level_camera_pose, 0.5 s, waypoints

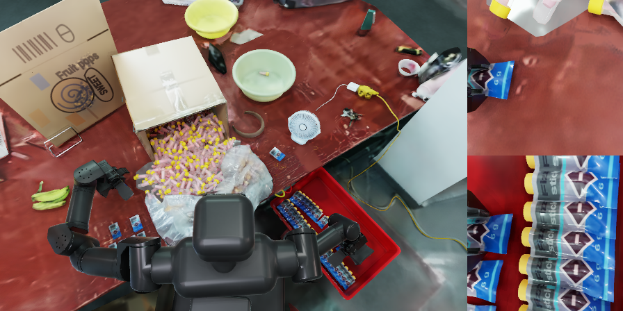R 532 1448 259, 13 98 12, -63 -1 77, 30. L -554 1266 521, -13 98 16, -72 2 -70, 19. Camera 1282, -1 88 47, 100 1 0
R633862315513598512437499577030 L361816380487598516428502430019

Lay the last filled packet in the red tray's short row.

R629843321517598514424504565048 L375795383490597520419503441009
